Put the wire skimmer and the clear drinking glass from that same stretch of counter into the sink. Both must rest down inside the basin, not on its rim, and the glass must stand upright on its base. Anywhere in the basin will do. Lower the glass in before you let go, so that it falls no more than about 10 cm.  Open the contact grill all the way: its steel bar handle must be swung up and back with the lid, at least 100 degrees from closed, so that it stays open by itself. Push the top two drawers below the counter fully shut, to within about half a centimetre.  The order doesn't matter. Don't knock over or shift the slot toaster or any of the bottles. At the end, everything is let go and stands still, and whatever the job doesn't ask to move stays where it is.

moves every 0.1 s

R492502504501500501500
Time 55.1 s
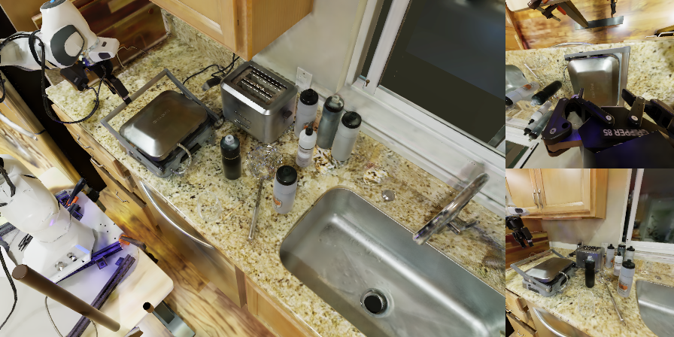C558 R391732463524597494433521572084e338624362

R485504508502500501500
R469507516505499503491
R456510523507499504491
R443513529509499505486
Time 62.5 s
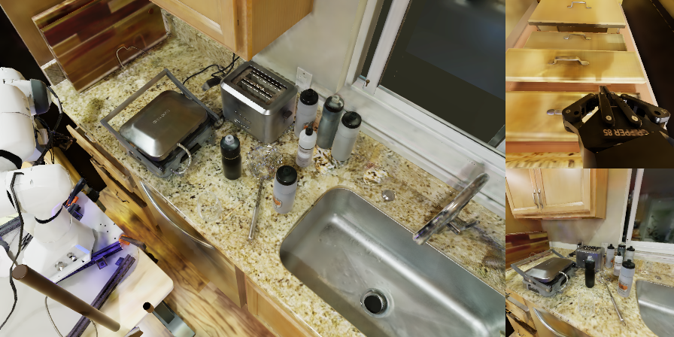C558 R293846506547570553426500567001e321702438

R494545491
R499549499
R506543510
R511536518
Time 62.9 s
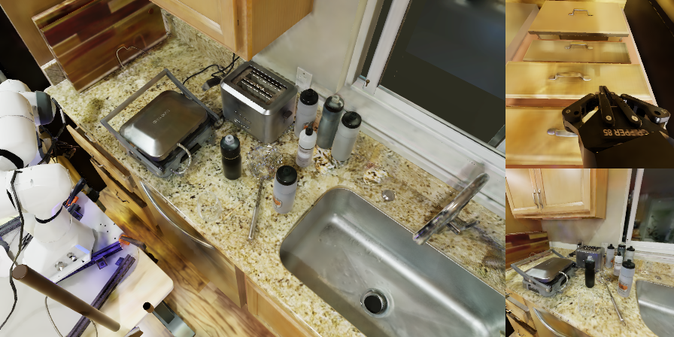C558 R294858504548570553426500568001e319712437

R515523525
R517514529
R514508527497498501498
R514505525497498501498
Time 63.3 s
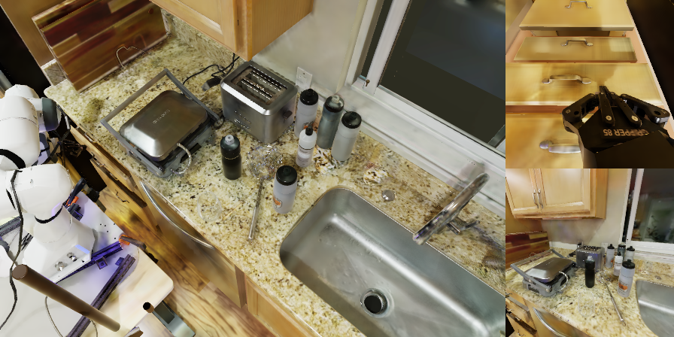C558 R299862510549569553427499569001e321718437

R515503524497498501498
R514503522497498501498
R513503521497498501498
R512503520497498501498
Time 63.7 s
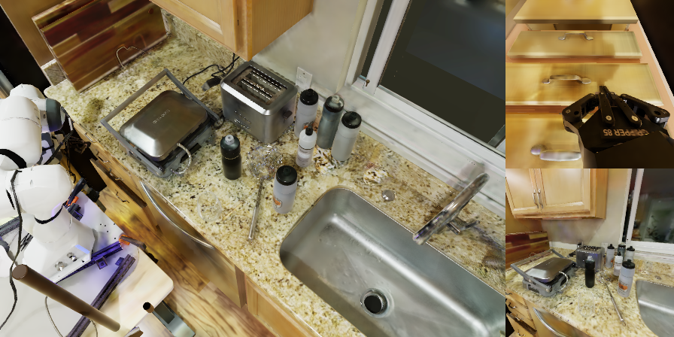C558 R302862515550569553428499569001e323719437

R511503519498497501498
R511503518498497501498e505504501
R509502515498497501498
R510501515
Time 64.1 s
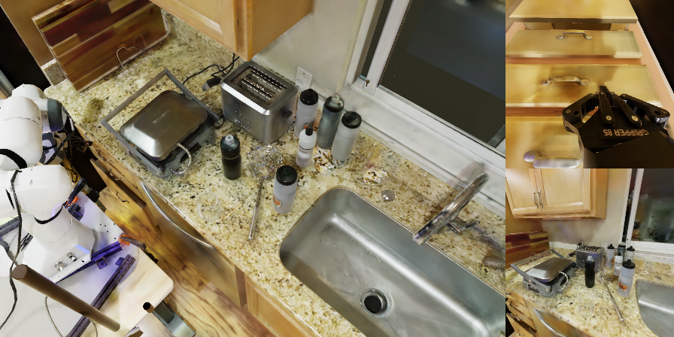C558 R303862516548570553427499568001e324720438

R510499514
R510499514
R511498514
R511498514
R511498514
R511498514
R505497507
R499495501
R487492487
R475489474
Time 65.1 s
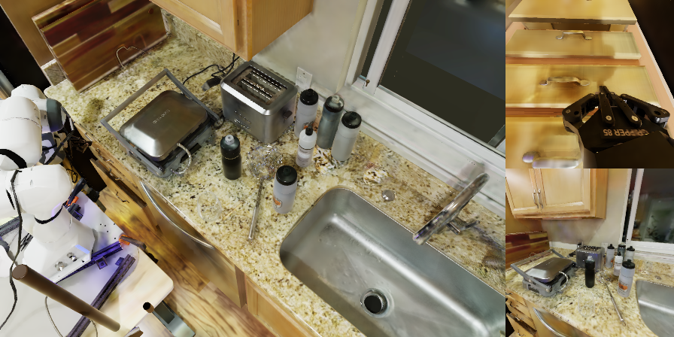C558 R302863516547570553426499567001e324720437

R468480464
R466472458
R475457463497502500498
R484445470496502501498
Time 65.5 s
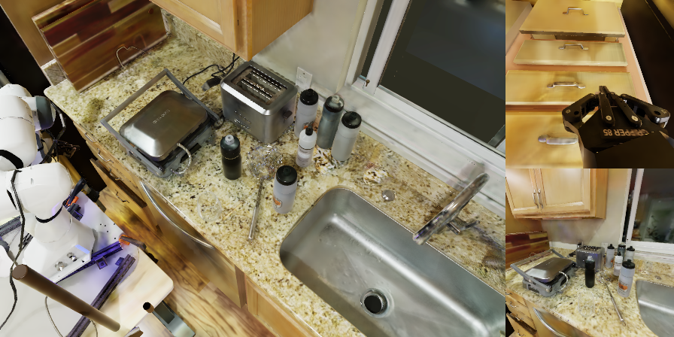C558 R290858507546570554425498566001e318714436

R495429479495502502498
R503417484494502502498
R509410484494502503498
R513407482493501503498
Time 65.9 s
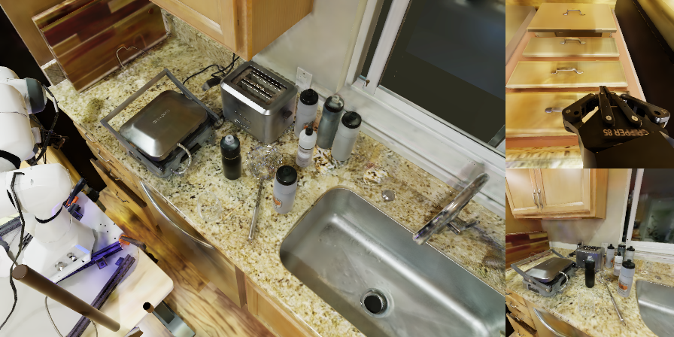C558 R286838506545572553426496568001e320696437

R518407480493499503498
R520408479493498504498
R524411478494498506514
R526413478494498507500
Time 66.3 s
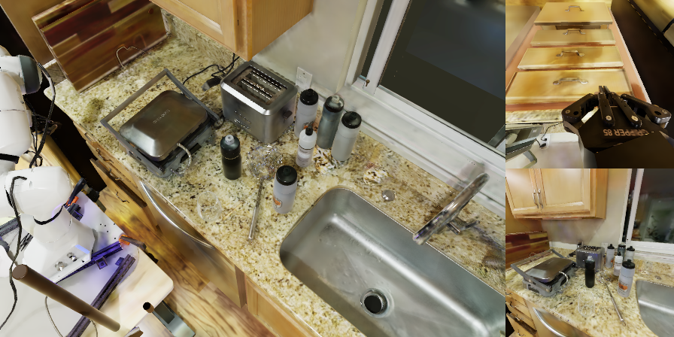C558 R289813506542575551427494568008e328673434

R531415478495497508505
R533415479496497509500
R535416479497497510500
R536416478497497510500
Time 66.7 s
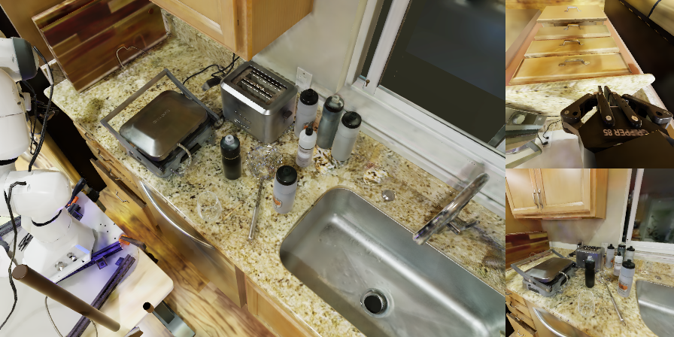C558 R297791506534579551428487568008e338653424

R536416478498496509507
R535416479498496509507
R534420479498496508509
R534423479498496508500
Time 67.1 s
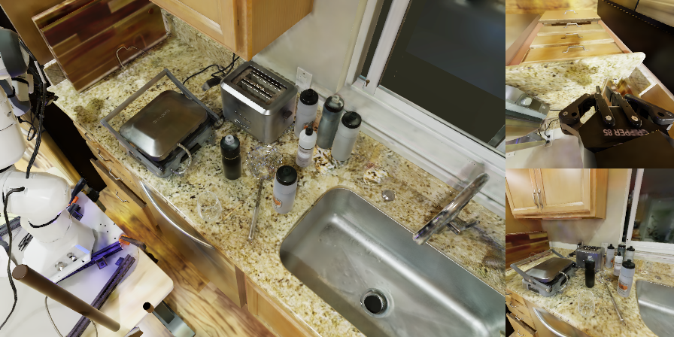C558 R304771505526582551428481567016e345638410

R534432479497496507507
R534440480495495507500
R535449480493494506507
R535454482492493505500
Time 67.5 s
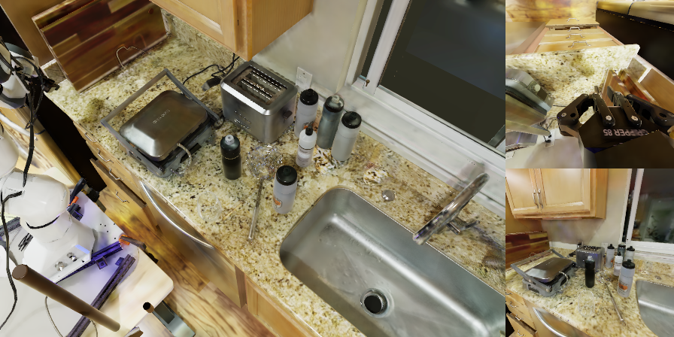C558 R315752502517587546429479567025e347628391

R536459483490492505509
R537462484490492504505
R540466485488491504509
R545468486486490504505
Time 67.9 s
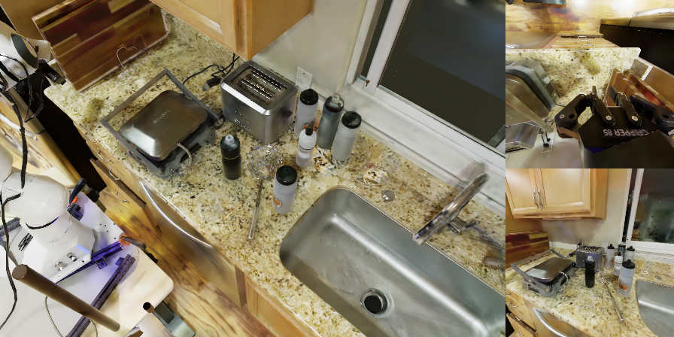C558 R324743500510592537427482566033e346625380

R548472484482489503510
R547474486479488503507
R546476488477487504511
R544479490476486505506
